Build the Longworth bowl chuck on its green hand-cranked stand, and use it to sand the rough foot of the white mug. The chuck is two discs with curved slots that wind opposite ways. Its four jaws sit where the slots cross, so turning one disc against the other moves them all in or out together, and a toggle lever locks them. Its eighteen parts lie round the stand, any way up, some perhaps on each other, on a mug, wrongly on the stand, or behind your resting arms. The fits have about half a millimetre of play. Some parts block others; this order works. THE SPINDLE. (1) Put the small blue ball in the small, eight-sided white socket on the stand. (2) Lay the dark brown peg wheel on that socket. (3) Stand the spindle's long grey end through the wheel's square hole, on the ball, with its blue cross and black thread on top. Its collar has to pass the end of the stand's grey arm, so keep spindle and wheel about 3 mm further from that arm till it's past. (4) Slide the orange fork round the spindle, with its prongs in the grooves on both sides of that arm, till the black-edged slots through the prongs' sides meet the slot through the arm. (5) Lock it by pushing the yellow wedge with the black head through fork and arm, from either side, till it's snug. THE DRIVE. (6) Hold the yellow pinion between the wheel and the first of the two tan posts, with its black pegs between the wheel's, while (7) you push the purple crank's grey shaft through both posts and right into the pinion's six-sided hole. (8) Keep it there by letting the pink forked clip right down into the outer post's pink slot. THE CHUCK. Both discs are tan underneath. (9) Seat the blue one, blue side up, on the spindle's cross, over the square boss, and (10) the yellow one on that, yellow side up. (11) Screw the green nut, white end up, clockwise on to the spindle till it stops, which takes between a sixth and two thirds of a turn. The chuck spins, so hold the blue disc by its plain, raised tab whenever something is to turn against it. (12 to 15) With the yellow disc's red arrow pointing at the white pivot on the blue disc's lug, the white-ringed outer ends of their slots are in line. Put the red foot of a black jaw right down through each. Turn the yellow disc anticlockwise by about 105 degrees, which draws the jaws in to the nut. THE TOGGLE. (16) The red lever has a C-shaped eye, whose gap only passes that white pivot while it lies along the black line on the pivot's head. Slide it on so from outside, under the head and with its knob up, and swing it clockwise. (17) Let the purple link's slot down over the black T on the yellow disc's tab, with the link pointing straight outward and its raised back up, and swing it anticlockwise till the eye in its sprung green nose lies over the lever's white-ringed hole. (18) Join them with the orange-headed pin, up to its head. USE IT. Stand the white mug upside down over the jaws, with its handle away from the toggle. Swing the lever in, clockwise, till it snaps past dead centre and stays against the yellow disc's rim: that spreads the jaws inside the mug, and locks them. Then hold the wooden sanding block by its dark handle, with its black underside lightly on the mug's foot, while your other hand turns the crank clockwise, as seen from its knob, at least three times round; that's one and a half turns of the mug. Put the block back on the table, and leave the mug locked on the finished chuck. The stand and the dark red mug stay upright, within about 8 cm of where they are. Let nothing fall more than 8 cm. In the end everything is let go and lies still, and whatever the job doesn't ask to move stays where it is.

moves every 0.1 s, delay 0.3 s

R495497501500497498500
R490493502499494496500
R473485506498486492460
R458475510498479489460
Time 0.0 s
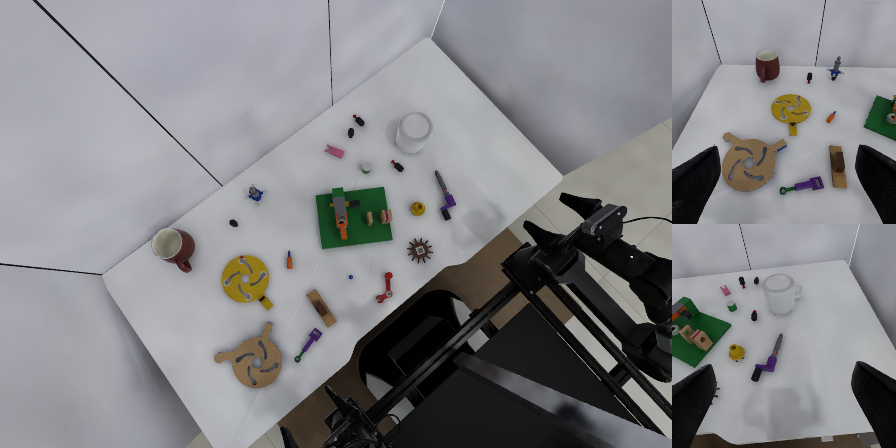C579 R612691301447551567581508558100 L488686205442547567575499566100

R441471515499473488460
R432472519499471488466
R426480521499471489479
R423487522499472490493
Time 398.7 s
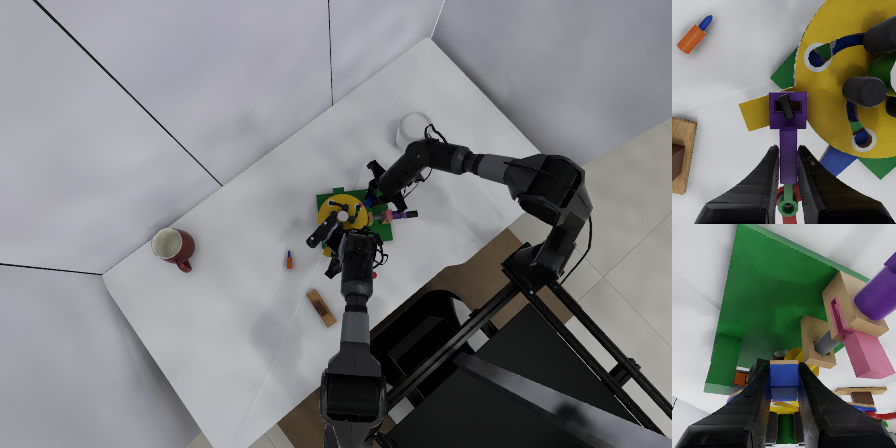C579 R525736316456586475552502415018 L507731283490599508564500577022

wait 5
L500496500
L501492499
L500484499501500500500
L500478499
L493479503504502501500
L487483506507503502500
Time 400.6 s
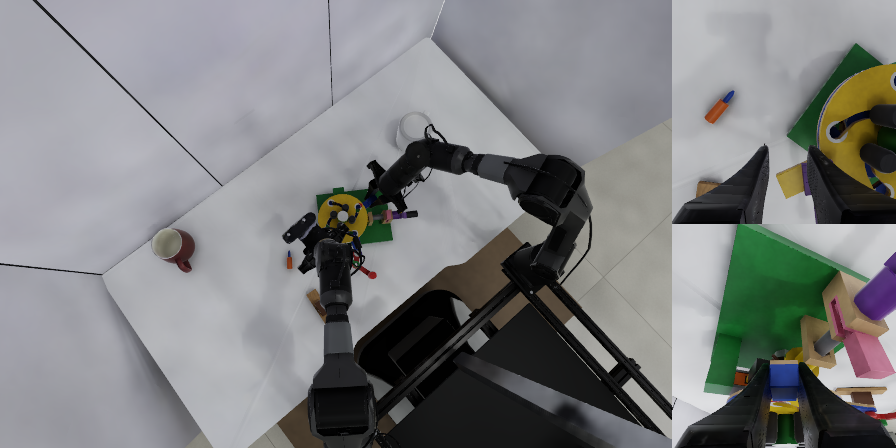C579 R525736316456586475552502415018 L485729289480593530575495566028

L466525482517532516500
L482530473516532513500
L504531467515530507500
L518529463515528503500
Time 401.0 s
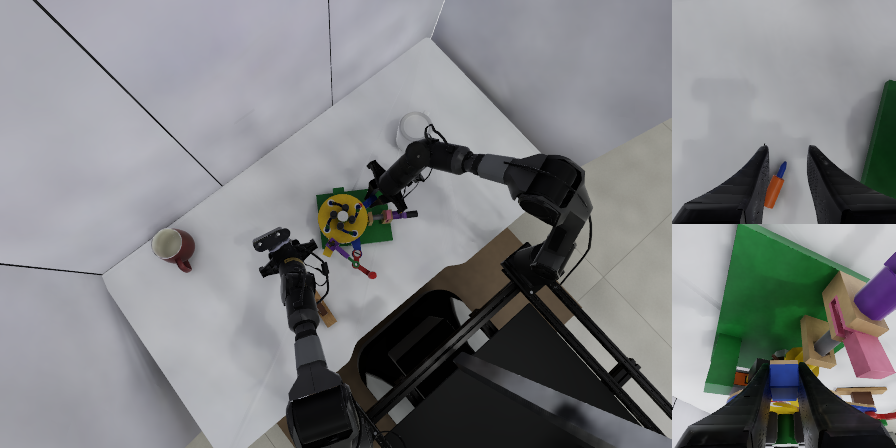C579 R525736316456586475552502415018 L465738285476578558593501537028

L521517471514521500500
L520507479512515499500
L512499490508508499500
L507497496505504500500
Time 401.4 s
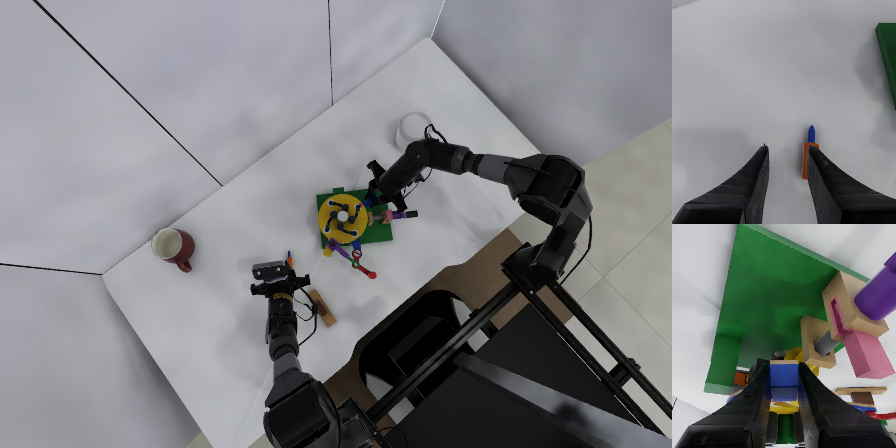C579 R525736316456586475552502415018 L468747273492569572600501510028

L504498498503501500500
L503499498
L502499498
L501499498
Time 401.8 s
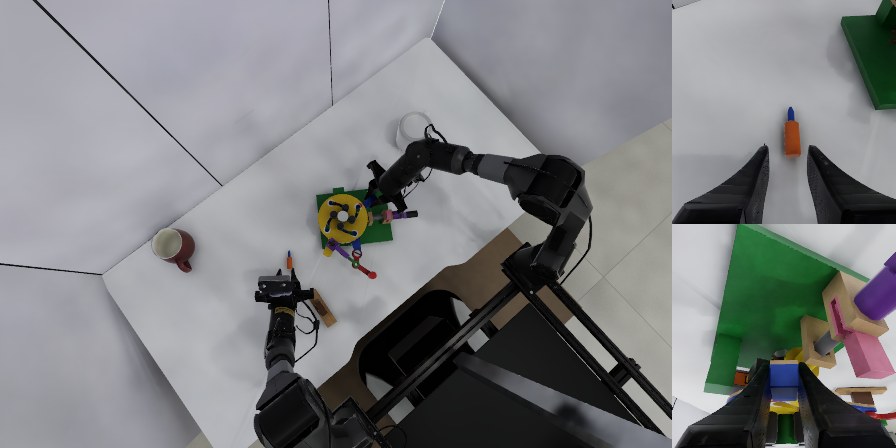C579 R525736316456586475552502415018 L470747272496566575600500505028

hold
hold
hold
hold
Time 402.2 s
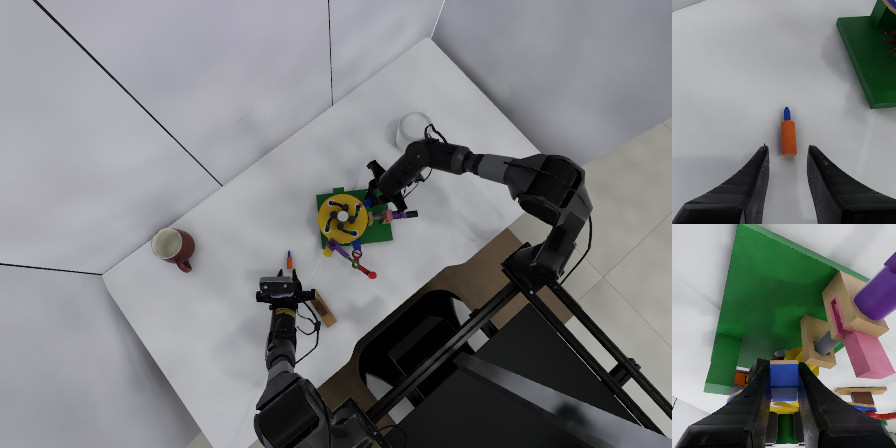C579 R525736316456586475552502415018 L471747272497565576600500504028

hold
L500503505
L501507510
L500509513500499500500
L500507516
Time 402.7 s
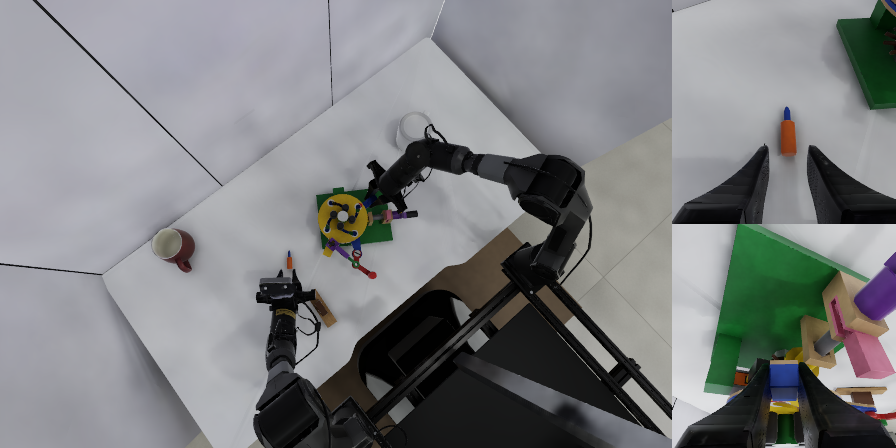C579 R525736316456586475552502415018 L471747271496565576600500505028

L499505516
L499503515
L499502513502500501500
L500500511
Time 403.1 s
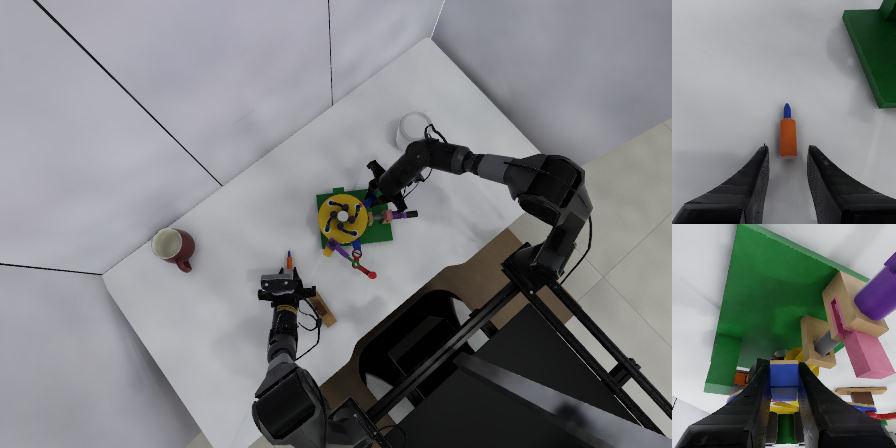C579 R525736316456586475552502415018 L471751274496566575600499507028

L500501511
L500501512
L500501511
L500499509
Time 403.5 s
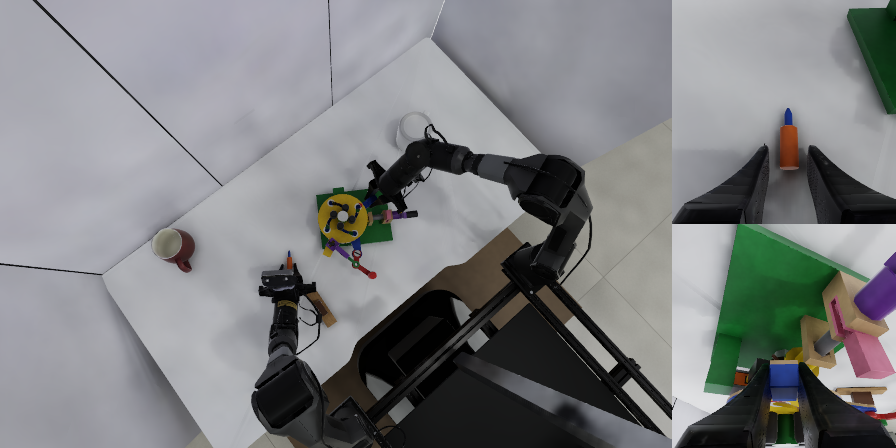C579 R525736316456586475552502415018 L471753276495566575600499508028

L500498507
L500497506
L500496506
L500496506
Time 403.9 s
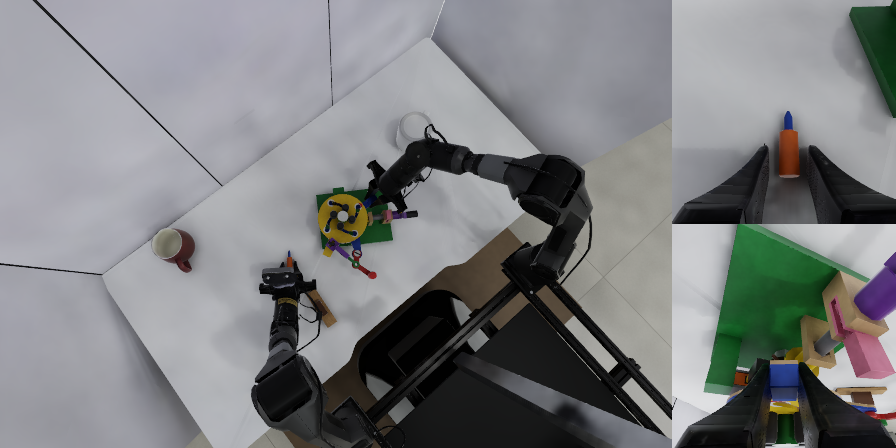C579 R525736316456586475552502415018 L471754277495566575600499508028

L500496506
L500497505
L500498503
hold
hold
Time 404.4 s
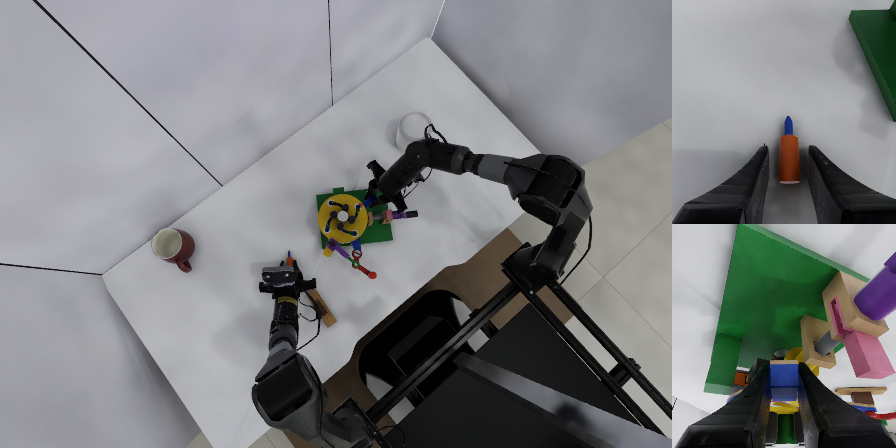C579 R525736316456586475552502415018 L471753279495565576600499507028

hold
L500500500500500500479
L500500500500500500479
L500500500500500500491
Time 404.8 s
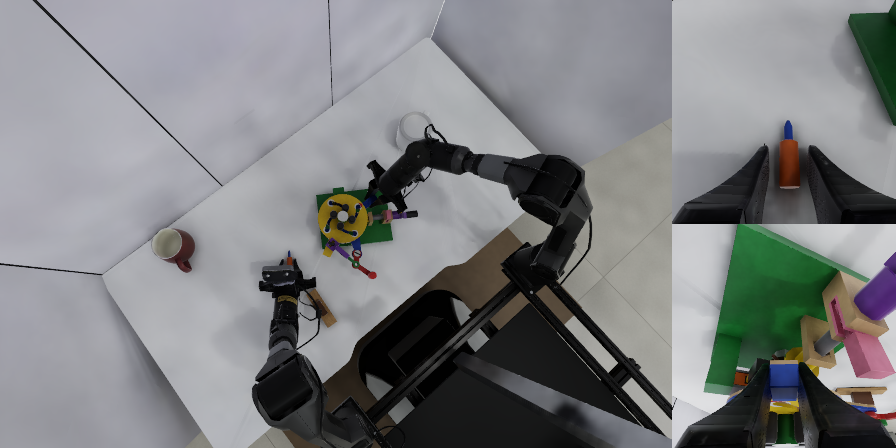C579 R525736316456586475552502415018 L471753279495565576600500507028

L500500500499500500494
L500500500499500500494
L500500500500500500494
hold
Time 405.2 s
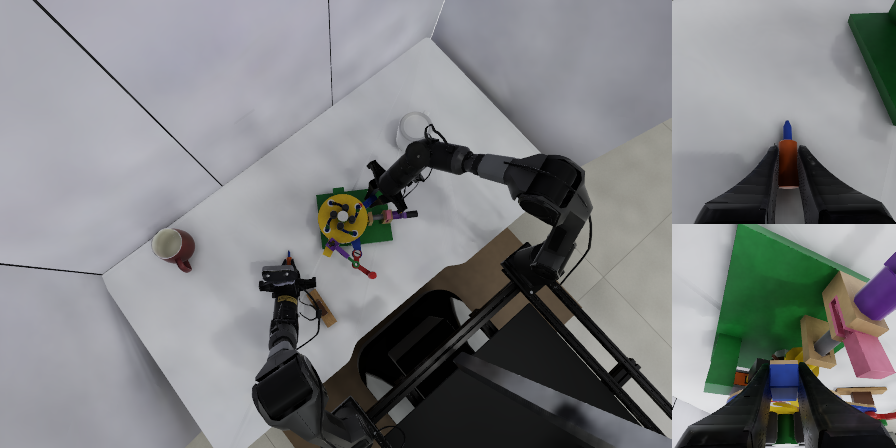C579 R525736316456586475552502415018 L471753279495565576600500507013

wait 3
L500496499
L500492499
L499483500500499500490
L498476500500498500490
L494474501500494499490
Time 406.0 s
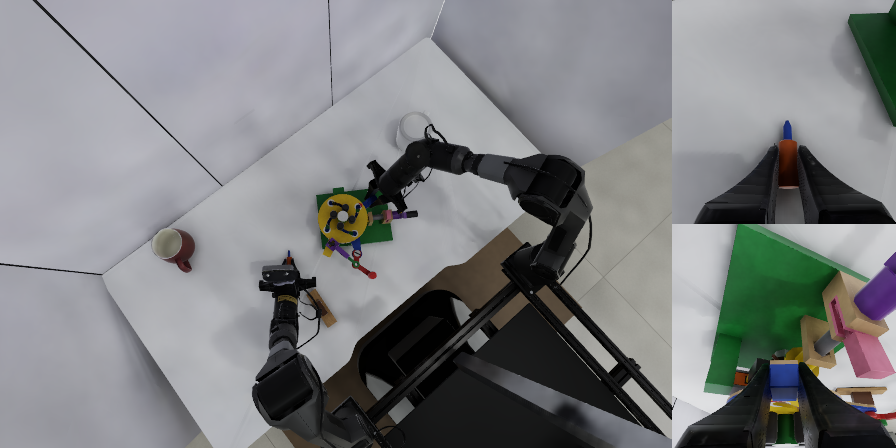C579 R525736316456586475552502415018 L471753279495564576600499507013

L491475503500491498490
L485474505501485495490
L479472506502479492490
L478470505503472487490
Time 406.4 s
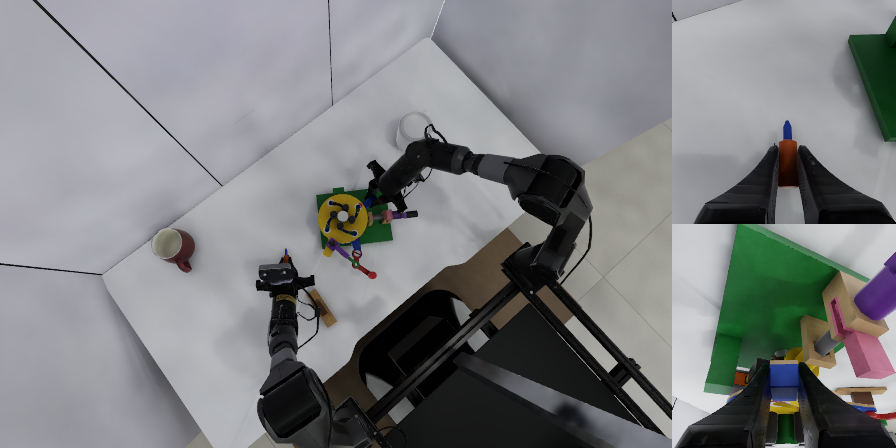C579 R525736316456586475552502415018 L469745280492564576599499511013

L479471503503468483490
L484476499503466478490
L489481496503466475490
L497485494503467473490
